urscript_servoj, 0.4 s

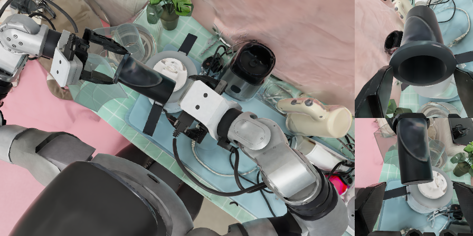R joints -85 -53 25 -28 88 70 20, 204 40 318, 5 82 -57, 99 5 15, 74. L joints 37 76 58 -20 -48 -20 -74, 186 182 293, 37 -79 -49, -78 2 -63, 62. Camera 100 -26 765, 15 11 -98, 59 -81 0
servoj([-1.4844, -0.9277, 0.4359, -0.4862, 1.5445, 1.2169, 0.3548]) # right
rq_move(19) # right
servoj([0.6476, 1.3319, 1.0185, -0.3471, -0.8437, -0.3467, -1.2952]) # left
rq_move(57) # left

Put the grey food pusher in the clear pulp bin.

servoj([0.7405, 1.2371, 1.3673, -0.3441, -0.7046, -0.3202, -1.4951]) # left
rq_move(113) # left
